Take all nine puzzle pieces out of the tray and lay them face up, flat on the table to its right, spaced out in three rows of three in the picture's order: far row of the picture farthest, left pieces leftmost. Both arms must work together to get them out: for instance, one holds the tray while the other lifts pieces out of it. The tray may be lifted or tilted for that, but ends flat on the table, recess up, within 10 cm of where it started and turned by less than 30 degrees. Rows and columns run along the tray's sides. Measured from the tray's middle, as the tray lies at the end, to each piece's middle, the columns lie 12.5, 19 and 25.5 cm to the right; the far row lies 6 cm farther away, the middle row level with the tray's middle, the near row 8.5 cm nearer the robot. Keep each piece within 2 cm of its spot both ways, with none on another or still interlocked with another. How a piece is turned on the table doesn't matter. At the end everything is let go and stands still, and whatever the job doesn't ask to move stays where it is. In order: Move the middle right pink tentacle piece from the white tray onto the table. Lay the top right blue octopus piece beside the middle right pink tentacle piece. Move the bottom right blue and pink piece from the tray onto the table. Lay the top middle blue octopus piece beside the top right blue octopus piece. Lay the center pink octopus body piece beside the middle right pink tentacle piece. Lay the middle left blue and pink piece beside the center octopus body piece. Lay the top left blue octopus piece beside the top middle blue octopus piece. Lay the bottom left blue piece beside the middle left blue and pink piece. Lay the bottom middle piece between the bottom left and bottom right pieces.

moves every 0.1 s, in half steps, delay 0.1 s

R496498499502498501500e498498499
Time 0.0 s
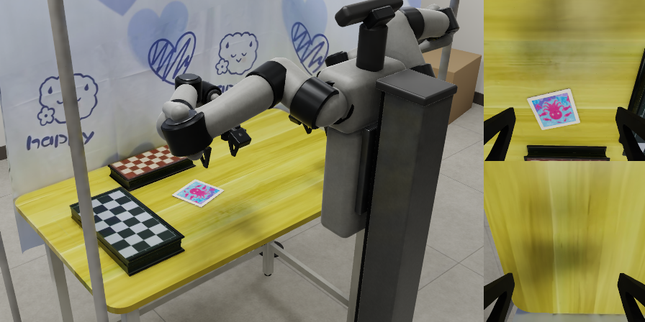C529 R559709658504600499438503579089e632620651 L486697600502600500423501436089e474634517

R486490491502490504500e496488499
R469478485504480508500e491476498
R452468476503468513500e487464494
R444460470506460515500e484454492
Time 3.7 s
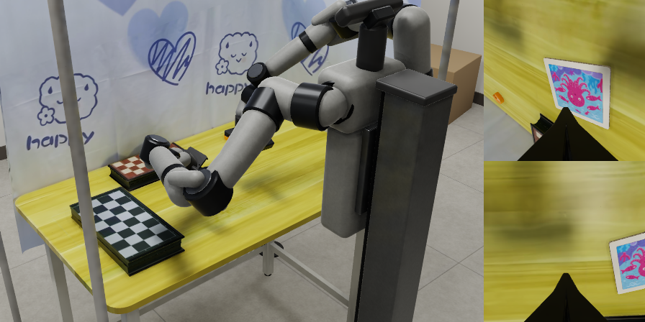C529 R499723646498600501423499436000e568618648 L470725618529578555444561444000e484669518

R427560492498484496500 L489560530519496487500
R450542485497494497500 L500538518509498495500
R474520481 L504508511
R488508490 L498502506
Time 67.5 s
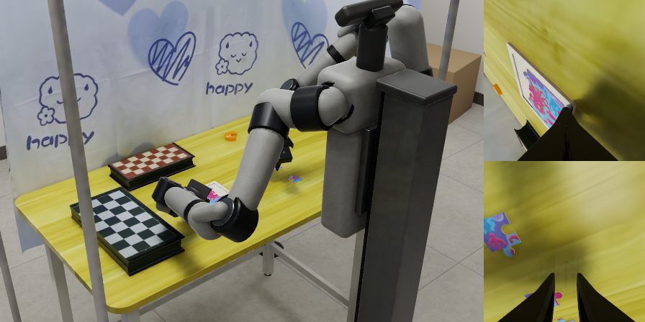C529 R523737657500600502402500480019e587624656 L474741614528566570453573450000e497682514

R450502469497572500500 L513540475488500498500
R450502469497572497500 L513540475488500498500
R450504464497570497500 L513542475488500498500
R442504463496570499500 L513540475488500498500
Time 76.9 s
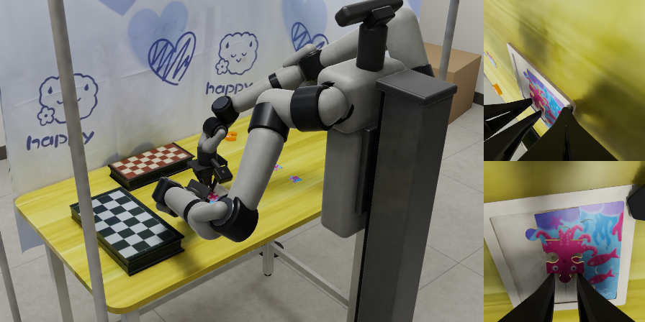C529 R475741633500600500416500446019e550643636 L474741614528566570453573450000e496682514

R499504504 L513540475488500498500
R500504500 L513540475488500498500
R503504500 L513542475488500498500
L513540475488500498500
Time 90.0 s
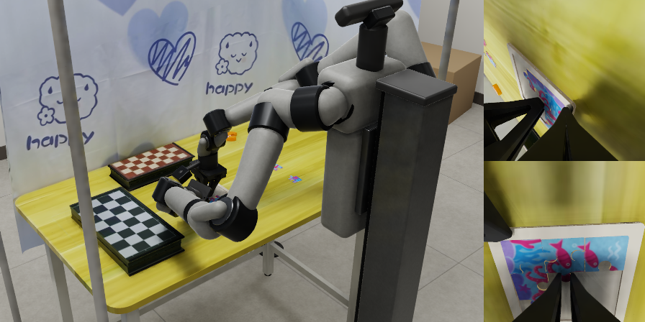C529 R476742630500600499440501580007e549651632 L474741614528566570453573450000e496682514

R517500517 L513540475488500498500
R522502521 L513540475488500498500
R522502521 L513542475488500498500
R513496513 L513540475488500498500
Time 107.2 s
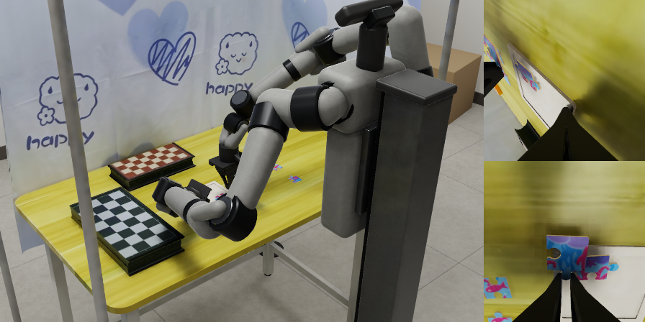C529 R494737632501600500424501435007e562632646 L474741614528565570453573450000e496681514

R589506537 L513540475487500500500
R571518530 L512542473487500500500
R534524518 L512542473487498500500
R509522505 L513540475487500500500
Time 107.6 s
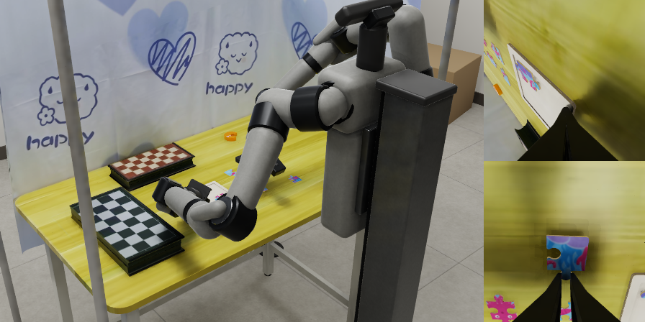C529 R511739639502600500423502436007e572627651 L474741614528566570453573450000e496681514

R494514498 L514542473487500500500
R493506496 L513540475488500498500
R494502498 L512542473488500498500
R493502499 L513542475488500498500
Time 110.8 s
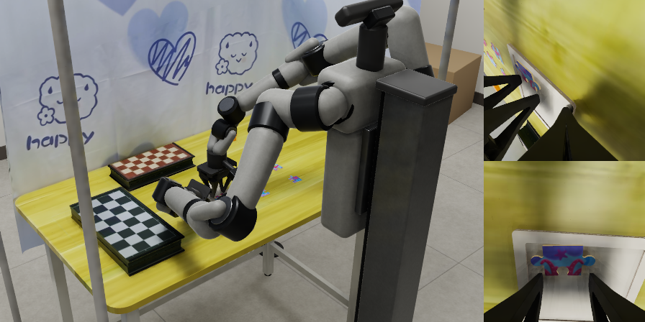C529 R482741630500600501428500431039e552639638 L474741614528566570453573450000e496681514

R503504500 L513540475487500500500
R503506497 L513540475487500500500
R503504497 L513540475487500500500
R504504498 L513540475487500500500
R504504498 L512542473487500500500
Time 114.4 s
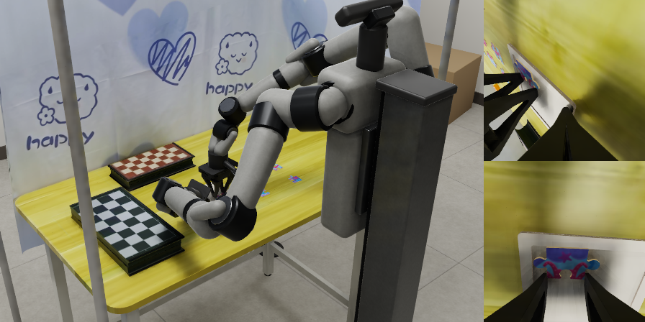C529 R483742631500600501429501430030e553639639 L474741614528566570453573450000e496681514

R498498496499500502492 L513540475488500498500
R497494497500500500492 L512540473488500498500
R495488496500500500492 L512542473488498498500
R496478499 L513542475487500500500
R496466499 L514542473488500498500
R498474509 L512540473488500498500
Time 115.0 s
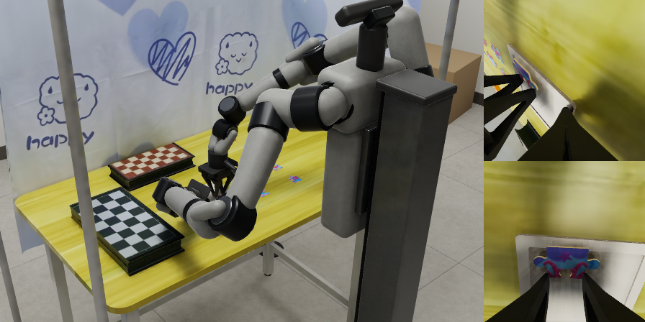C529 R483740629500600499429500429028e553639639 L474741614528566570453573450000e496681514

R498486512 L512540473488500498500
R499494507 L513542475487500500500
R499494504 L512542473487498500500
R499494504 L512542473488498498500
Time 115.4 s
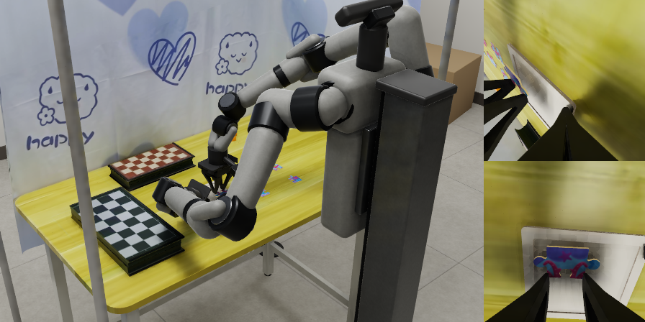C529 R483739630500600500429500429028e553637639 L474741614528566570453573450000e496681514

R499494502 L514540473488500498500
R499496502 L514540473487500500500
L512542473487500500500
L513540475488500498500
L513540475488500498500
R533494514 L512542473488500498500
R565488528 L513542475488500498500
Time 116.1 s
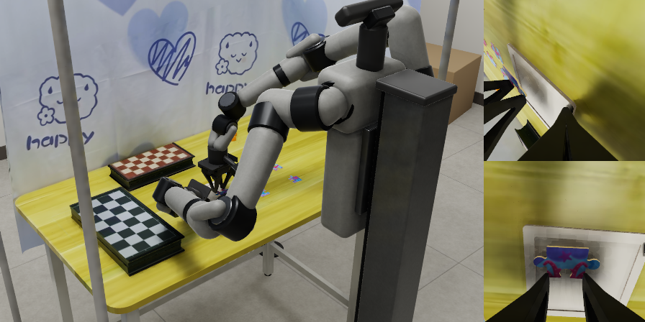C529 R484738630500600500429500430028e555636641 L474741614528566570453573450000e496681514

R602492550500504500490 L512540473488500498500
R616496567502510501490 L513542472487500500500
R624498563500510500490 L512542473487500500500
R621498561500512500490 L512540473487500500500
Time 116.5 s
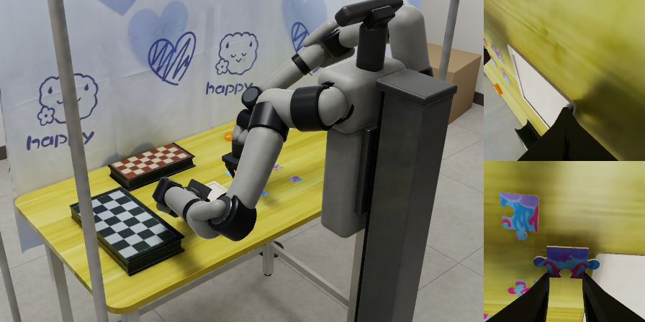C529 R503737638501600500427500431028e567628649 L474741614528565570453573450000e496681514

R609506553502510501490 L512540473487500500500
R598516547502508501490 L513540475487500500500
R557524529 L514542473488500498500
R521526512 L512540473487500500500
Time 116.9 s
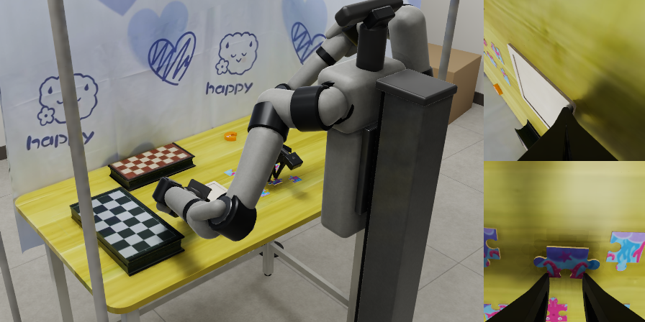C529 R524739648501600501423501436028e580623654 L474741614528565570453573450000e496681514

R496518499 L512540473487500500500
R495510496 L513540475487500500500
R496504499 L513542475487500500500
R496502499 L513542475488500498500
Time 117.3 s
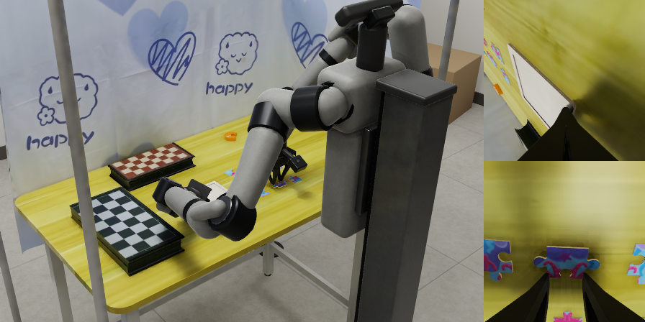C529 R526741648501600500423501436028e581624654 L474741614528565570453573450000e496681514

R496502499 L512540473487500500500
R496502499 L512540473487500500500
R496502499 L513540475487500500500
L513540475488500498500
L514542473488500498500
L512542473487500500500
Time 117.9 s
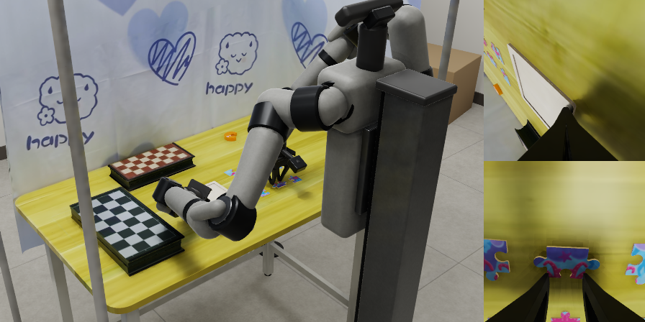C529 R526742648501600500423501436028e581624654 L474741614528565570453573450000e496681514

R499500502500500500514 L507526482487500500500
R500500500500500500512 L503514490488500498500
R498472499500500500509 L500504497488500498500
R496446499 L497494503493500499500
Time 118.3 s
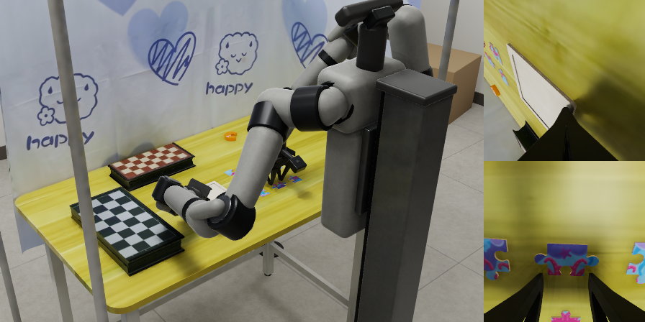C529 R525741648500600500423501436039e581622654 L474741614528568568454571448000e495680514

R471404494 L494470495
R451382493 L494446485
R430374484 L480424445485502509500
R424382482 L475424407470504514500
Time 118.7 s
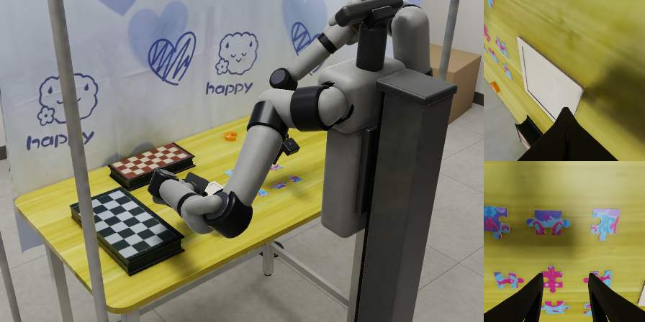C529 R518724647500600501422500437039e581614652 L472734612527570566454570445000e493676511

R437406479 L473434382459508518500
R446422481 L483448375453508516500
R475458495 L493464388461506509500
R496486499 L495474408473504504500
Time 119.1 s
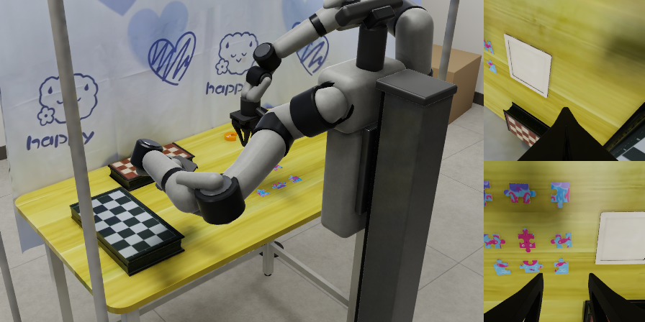C529 R505706643499600501423500436039e578606649 L464716591518587547444548433000e491661500

R506500499 L498494446486502501500
R508502499 L495500481
R508502499 L501506496
R508502499 L500504497
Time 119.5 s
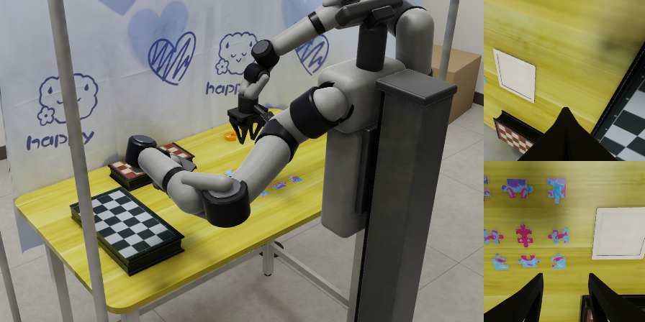C529 R504704643499600501423500436039e577605648 L464713583517590539442542430000e493661497

R506500499 L503506497
L503506497
hold
hold
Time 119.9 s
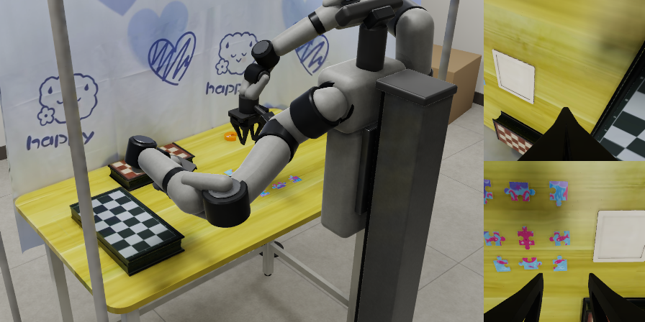C529 R505705643500600501423500436039e577605648 L464714582517590539442542430000e493661497

hold
hold
hold
hold
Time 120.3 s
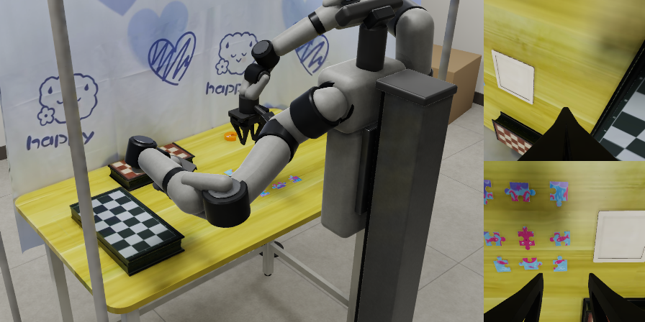C529 R505705643500600501423500436039e577605648 L464714582517591539442541430000e493661497

hold
hold
hold
hold
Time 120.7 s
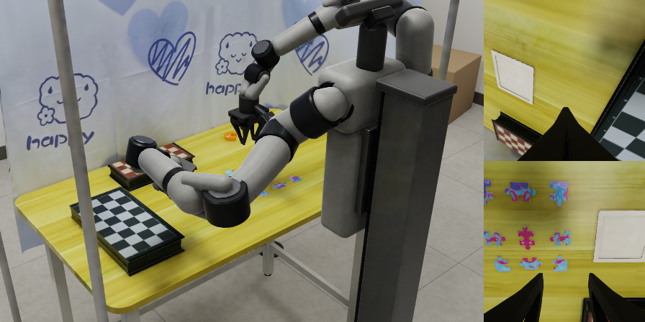C529 R505705643500600501423500436039e577605648 L464714582517591539442541430000e493661497

hold
hold
hold
hold
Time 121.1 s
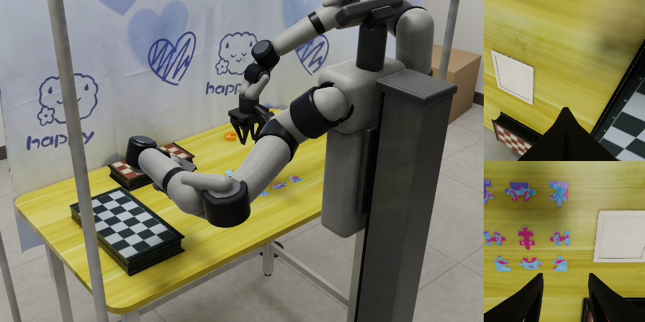C529 R505705643500600501423500436039e577605648 L464714582517591539442541430000e493661497

done
